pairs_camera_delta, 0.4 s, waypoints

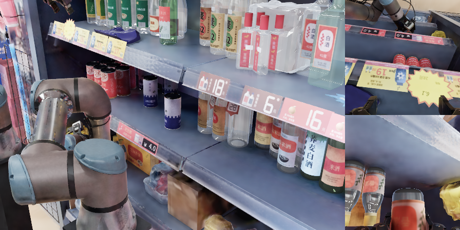R -363 128 1771, 21 3 98, -97 -10 21, 46. L -416 -396 1438, 35 65 68, -75 -24 62, 88. Camera 947, 0 -92 -40

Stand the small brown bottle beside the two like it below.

R: position x=+18 y=+14 z=+93 rotation rx=-0.3 ry=+11.6 rz=+4.9 grip=-40
